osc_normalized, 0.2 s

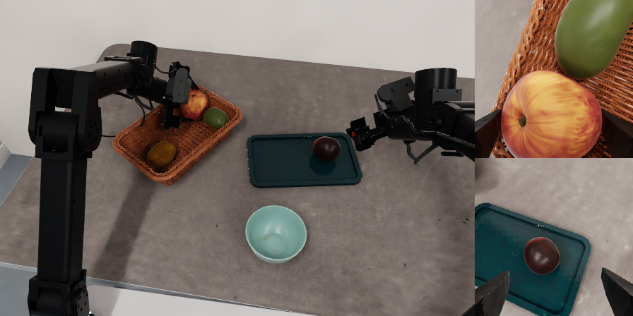R 437 -197 160, 59 41 -69, 55 -84 -3, 77. L 566 214 55, 45 -53 -71, -82 6 -57, 80. Camera -135 -2 722, 62 8 -78, 13 -99 0

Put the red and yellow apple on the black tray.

[-0.027, -0.030, 0.039, 0.031, -0.061, 0.014, -0.77, -0.043, 0.006, 0.129, -0.001, 0.007, 0.000, 0.12]
